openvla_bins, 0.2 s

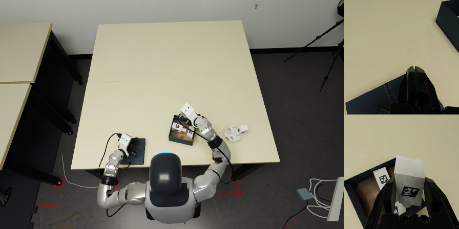R 74 5 1109, -42 -27 86, 68 -73 10, 33. L -194 135 1133, 48 -48 73, 85 46 -26, 0. Camera 1171, -1 -46 -89

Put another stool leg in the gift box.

117 140 130 109 125 99 47 128 128 128 128 128 128 0
